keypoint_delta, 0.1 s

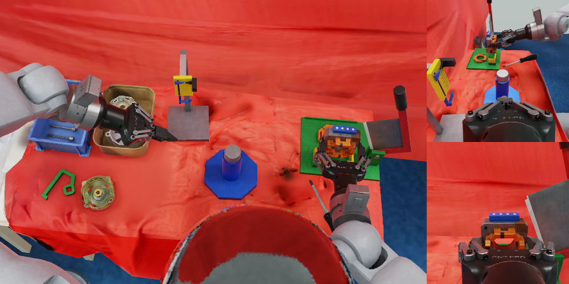R 301 991 525, 11 28 95, 99 0 -11, 80. L -87 916 487, 82 57 -3, -3 0 -100, 0. Camera 1107, 0 89 46, 100 0 0

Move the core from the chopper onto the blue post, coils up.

R496494498524508490441497511 L500500500
